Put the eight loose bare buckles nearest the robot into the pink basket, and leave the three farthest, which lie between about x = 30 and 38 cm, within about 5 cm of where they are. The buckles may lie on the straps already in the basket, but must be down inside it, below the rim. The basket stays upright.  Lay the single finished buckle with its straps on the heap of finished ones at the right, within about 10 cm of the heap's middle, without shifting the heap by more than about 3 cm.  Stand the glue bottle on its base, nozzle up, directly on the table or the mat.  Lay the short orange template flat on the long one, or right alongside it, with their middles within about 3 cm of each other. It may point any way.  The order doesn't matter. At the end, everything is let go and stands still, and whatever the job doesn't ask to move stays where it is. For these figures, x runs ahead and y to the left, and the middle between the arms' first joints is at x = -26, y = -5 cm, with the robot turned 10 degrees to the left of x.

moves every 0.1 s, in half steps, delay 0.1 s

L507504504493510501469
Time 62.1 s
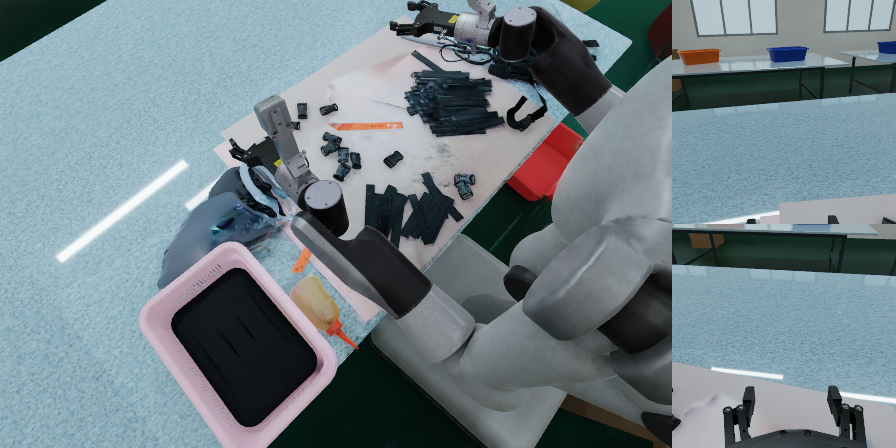C567 R535660446421527556558499582070e644657356 L457658362441526576579501561069e551655257

L513506507483520503469
L520508512469538508479
L527510516460550511494
L521512513456554512500
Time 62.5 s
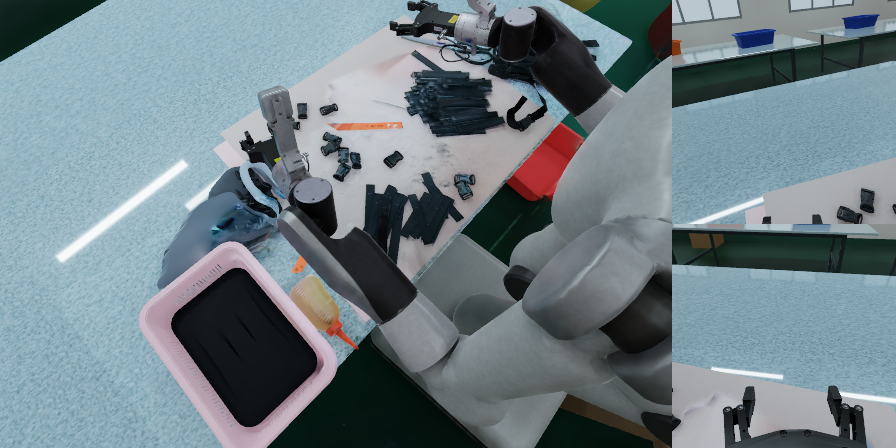C567 R535660446421527556558499582070e644657356 L462660365457537582590510542039e541651253

L522514514456554512500
L518514513455554514500
L518514513455554514500
L515514513456554512500
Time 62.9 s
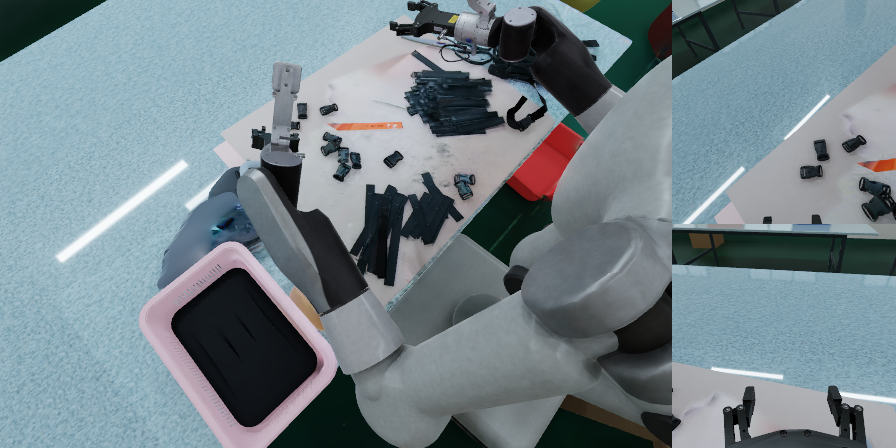C567 R535660446421527556558499582070e644657356 L469665368487562578597523498038e518639251

L517516514456554512500
L518518516456554512500
L521518519457554511500
L525526523457554511500
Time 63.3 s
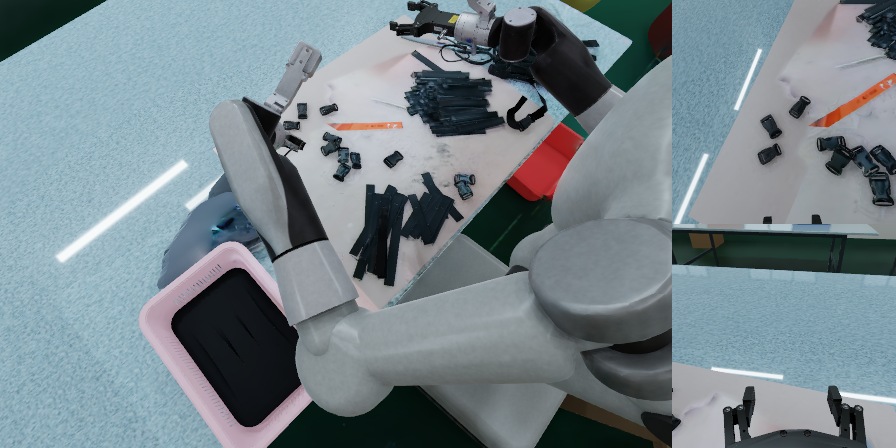C567 R535660446421527556558499582070e644657356 L475670369510583554585521452038e502624263

L529534524457556511500e476422616
L534550526460552511500e489418620
L527560522462548512500
L521554516473532507500
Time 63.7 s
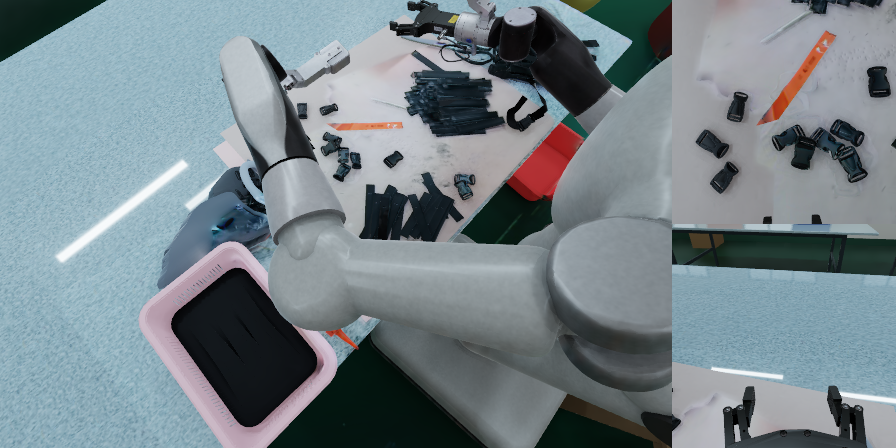C567 R535660446421527556558499582070e644657356 L481680373519596522559507419038e498611284

L514538514486516505500
L504522504494506503500
L503508503e503490511
Le499488504
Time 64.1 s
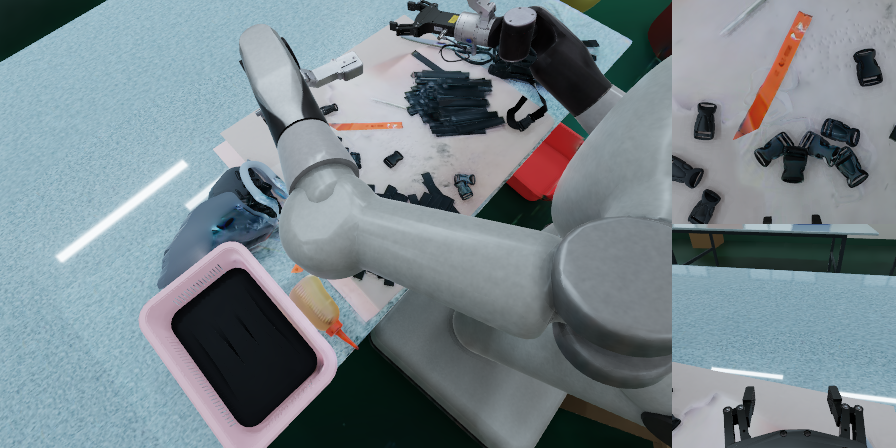C567 R535660446421527556558499582070e644657356 L484687375519598511549500413038e502607297

L493498499
L496498499
hold
hold
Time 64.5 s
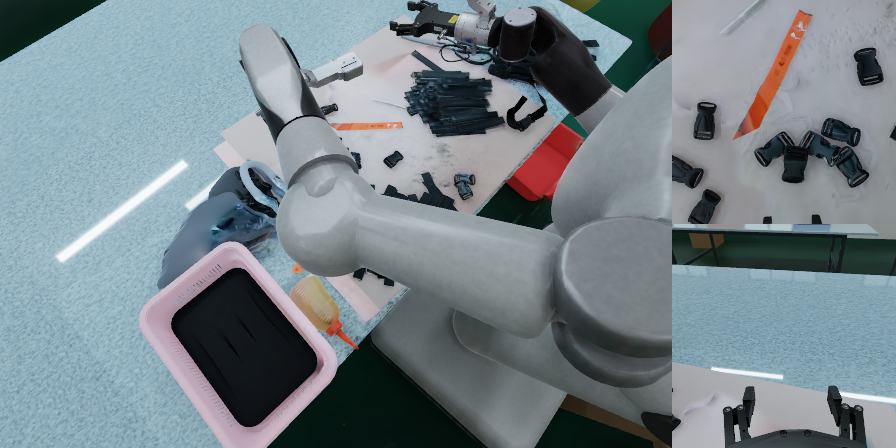C567 R535660446421527556558499582070e644657356 L484687375518598510549500413038e502606298

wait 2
L514508506500506500500
L528518512500514500500
L541542516499520499500
L545562515499520499500
L532556507499512499500e524510527
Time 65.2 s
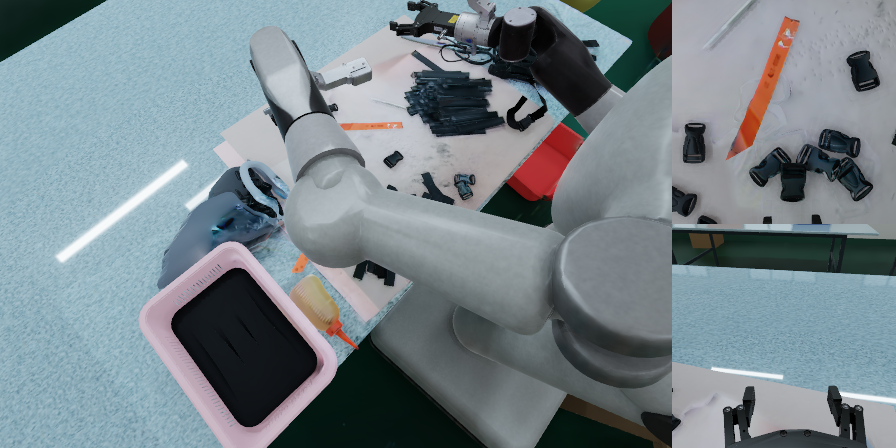C567 R535660446421527556558499582070e644657356 L489692378519598509540500408038e504607301

L514540500e514502517
L494516497
L501504501
hold
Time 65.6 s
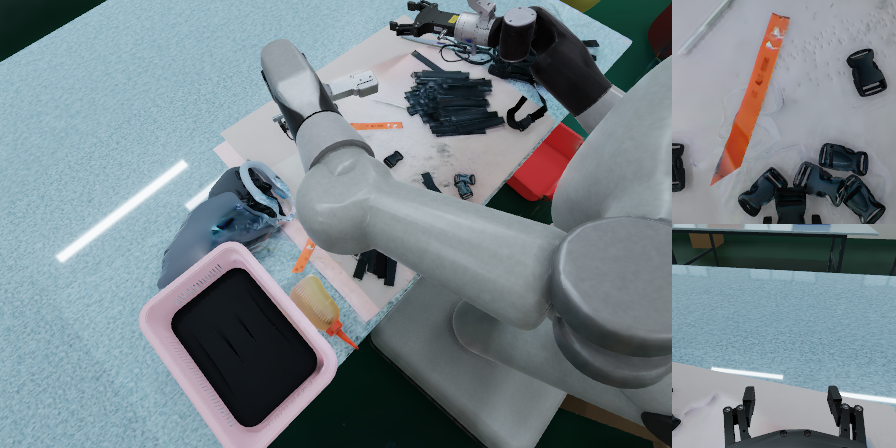C567 R535660446421527556558499582070e644657356 L491698378520598507537499407038e508608304

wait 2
L501504501501500501500
L501504501
L500506497
L500506497
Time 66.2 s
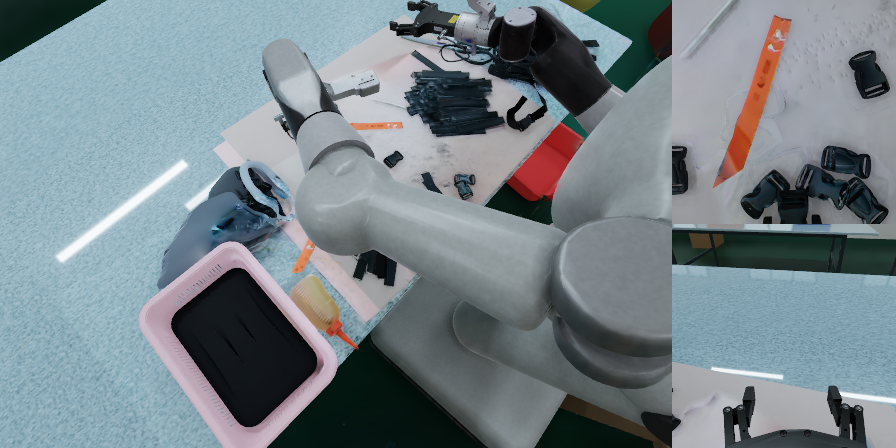C567 R535660446421527556558499582070e644657356 L492698379519598508537501407038e507608304

L500506497
L499502496
L499498496
L500500500
L500500500
hold
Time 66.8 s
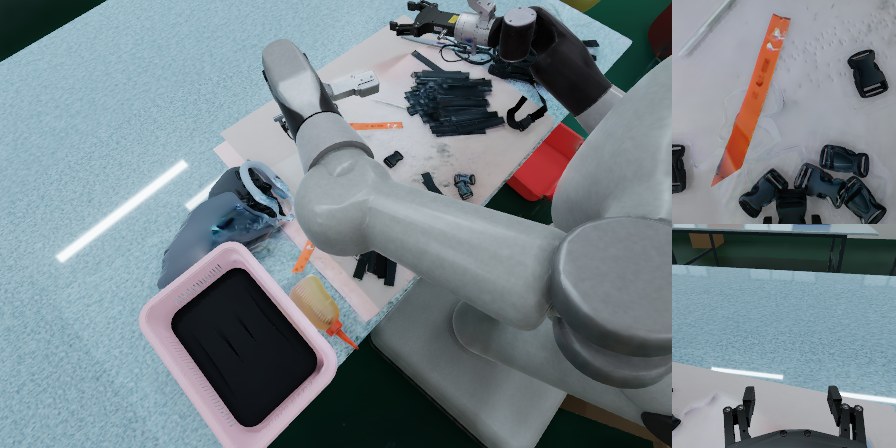C567 R535660446421527556558499582070e644657356 L492698378519598508537500407038e507608304

hold
hold
hold
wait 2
L500500500500500500471
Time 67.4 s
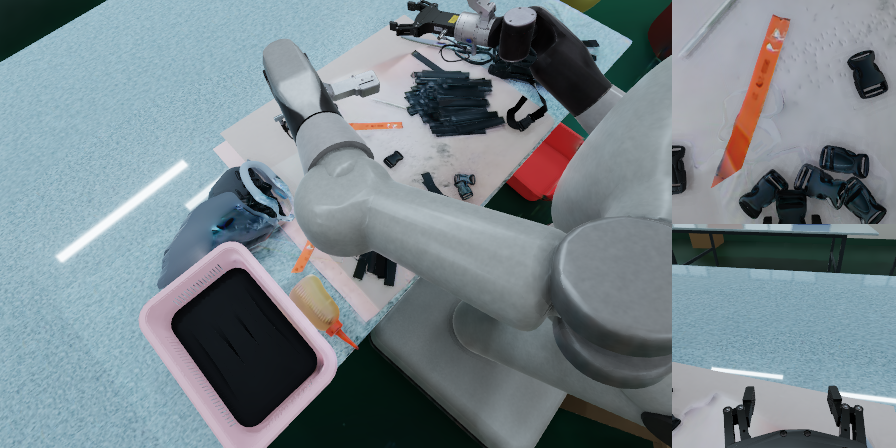C567 R535660446421527556558499582070e644657356 L492698378519598508537500407038e507608304

L500500500500500500471
L500500500500500500480
L500498500500500500484
L500498500500500500484
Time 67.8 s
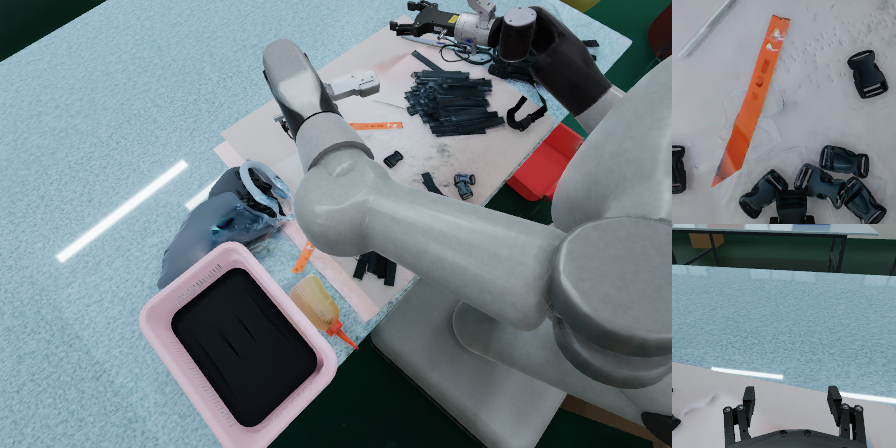C567 R535660446421527556558499582070e644657356 L492698378519598508537500407026e507608304

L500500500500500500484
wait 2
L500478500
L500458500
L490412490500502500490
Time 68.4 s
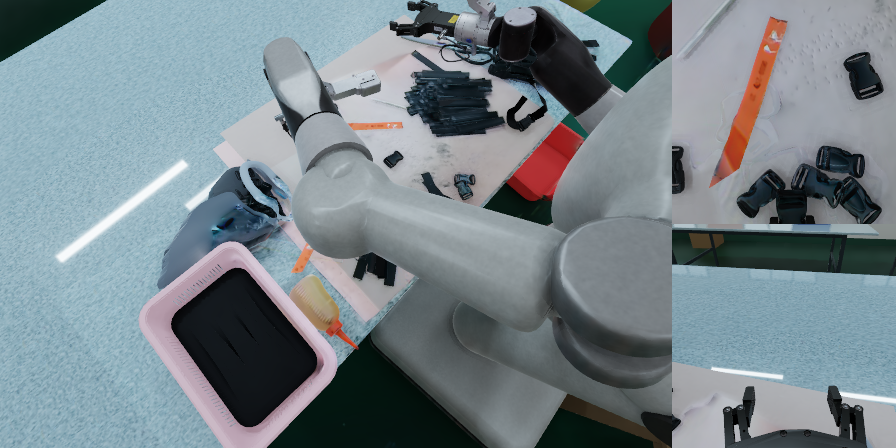C567 R535660446421527556558499582070e644657356 L492696378519598507537500407026e505607302

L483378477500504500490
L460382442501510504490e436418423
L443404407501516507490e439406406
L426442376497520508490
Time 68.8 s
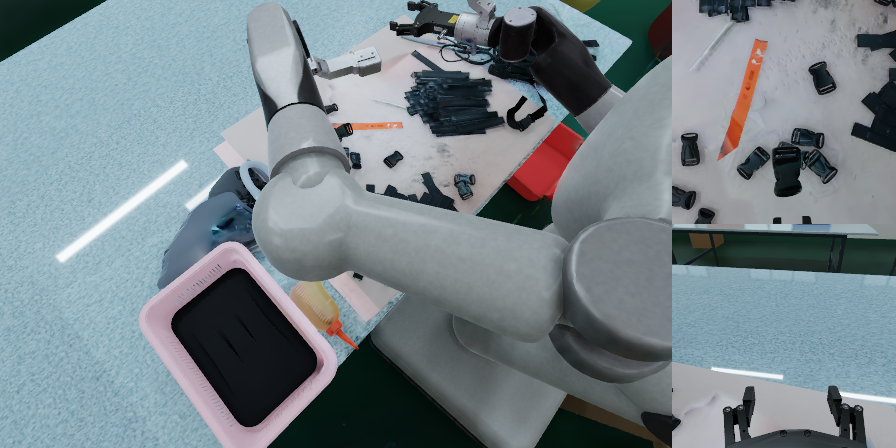C567 R535660446421527556558499582070e644657356 L489676369519598506532499405016e496596291

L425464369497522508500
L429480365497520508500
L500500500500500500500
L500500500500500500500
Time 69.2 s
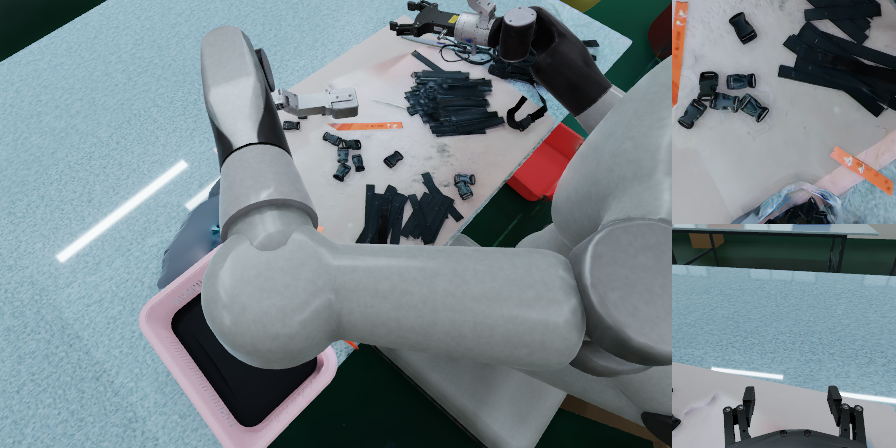C567 R535660446421527556558499582070e644657356 L476670347515599502520499402010e490586272

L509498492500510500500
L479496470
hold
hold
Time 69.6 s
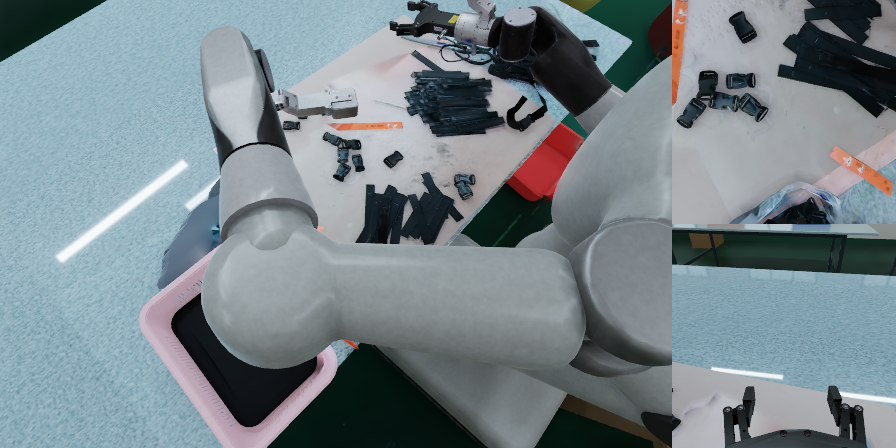C567 R535660446421527556558499582070e644657356 L476670346515599501519499402010e490586272

L508504506501492499528
L518512510501482499528
L538526516503460497520
L555536522503442497505e500498492
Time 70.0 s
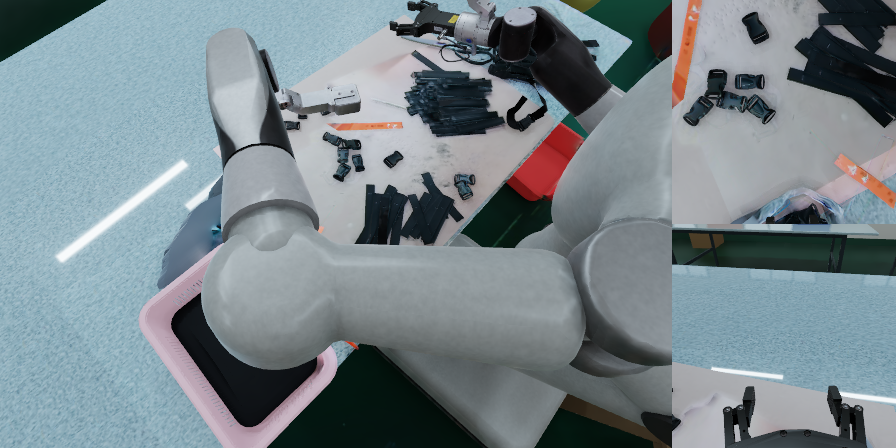C567 R535660446421527556558499582070e644657356 L479672349514599505534500406037e490587272

L565542523504436496500e500504494
L559542520503436497500
L562542520501438496500
L565542521503440494500
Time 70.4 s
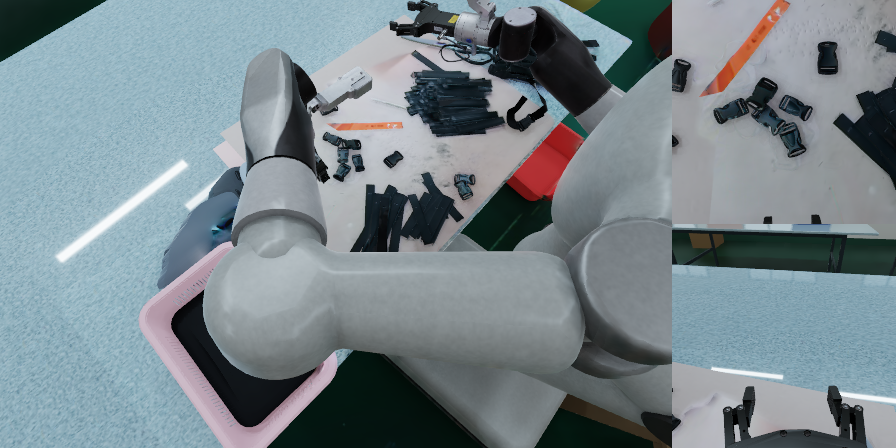C567 R535660446421527556558499582070e644657356 L490679354512598514570502429038e490590270

L554532518503456494500
L540524509500472494500
L518510507500488497500
L511504503
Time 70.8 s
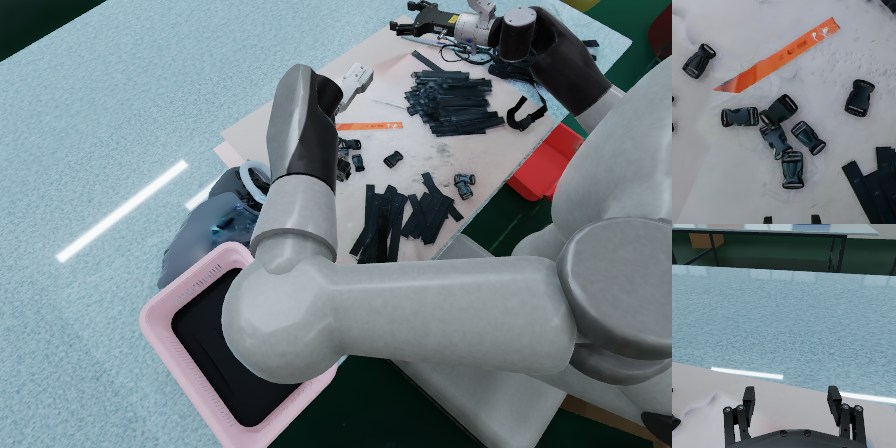C567 R535660446421527556558499582070e644657356 L498685356509598518588500452038e491598270

L503500503
L503500503
L503500503
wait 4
L508510511
L515522521
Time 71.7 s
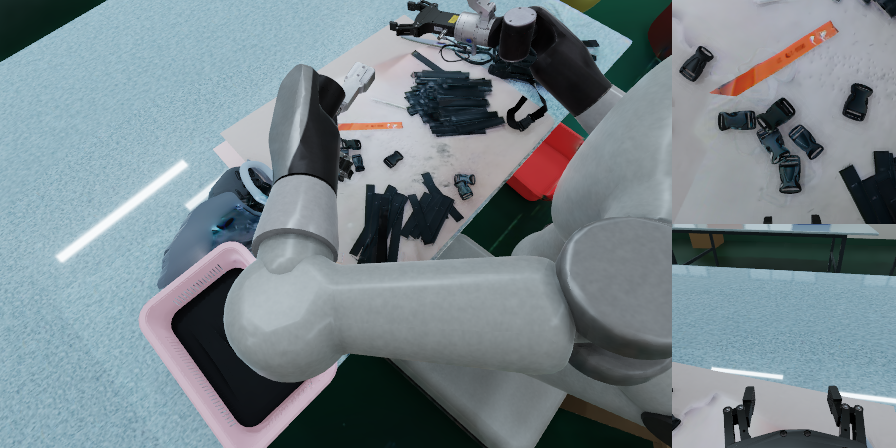C567 R535660446421527556558499582070e644657356 L498685357510598518588500452038e491600271

L524546533
L526564538501498499500
L521558524
L511542506
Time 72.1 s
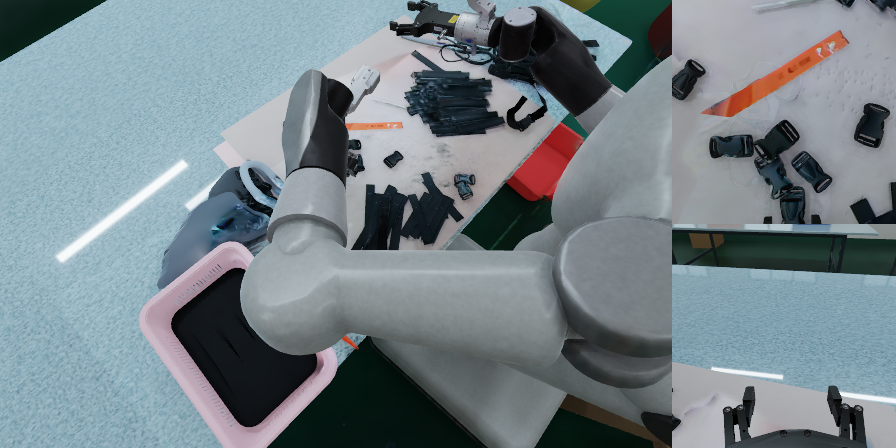C567 R535660446421527556558499582070e644657356 L502694364510598519588500453038e494605277

L499520499499500501472
L499508499499500501472
L499502499500500500480
L499502499500500500484
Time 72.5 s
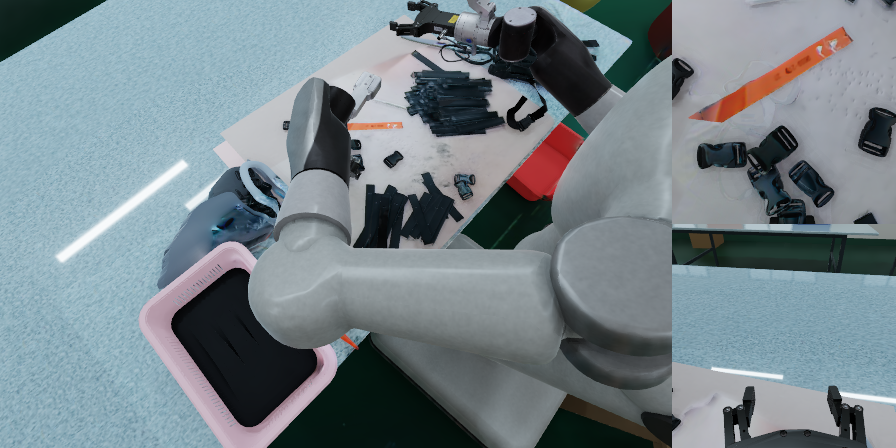C567 R535660446421527556558499582070e644657356 L503698364510598519588500453026e495607278

L499502499500500500484
L497502497499500501484
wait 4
L499482499
L499462499
L490414493
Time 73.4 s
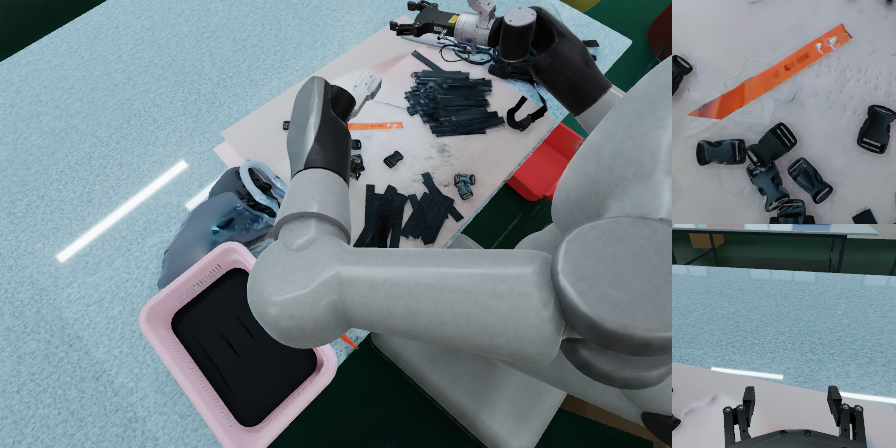C567 R535660446421527556558499582070e644657356 L503697363510598518588500453026e494606277

L483378483501500499490
L455380454499498501490
L439398426497498503490
L419436397493496504490
